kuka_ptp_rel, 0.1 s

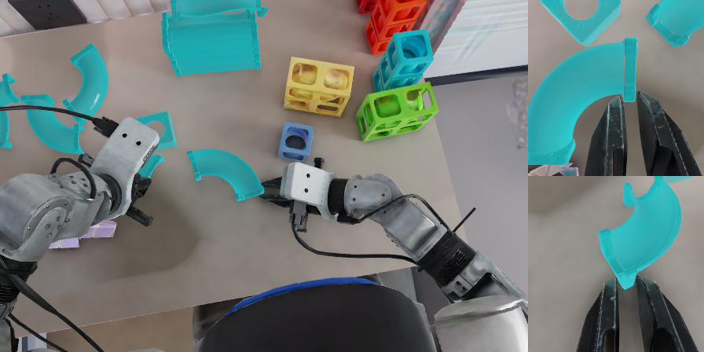R joints -4 -27 31 -11 6 14 37, 211 -4 12, 31 83 -47, 94 -35 -1, 11. L joints -46 74 -34 -23 -87 76 7, 250 165 67, 26 -24 -93, -66 -75 1, 8. Camera 99 22 709, 19 -4 -98, -20 -98 0

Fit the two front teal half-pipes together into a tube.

R: GRIP(0.0)
L: PTP_REL {A1 -1.90, A2 -0.20, A3 -1.78, A4 -1.03, A5 0.14, A6 -0.03, A7 -0.76}
L: GRIP(0.0)
